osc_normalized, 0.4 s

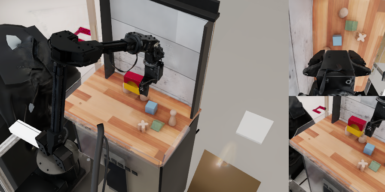R 336 -62 108, -2 2 -100, -100 -7 2, 55. Camera -285 -423 843, 58 35 -74, 52 -85 0

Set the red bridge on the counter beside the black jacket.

[0.068, 0.206, 0.049, 0.016, -0.014, -0.038, -1.00]
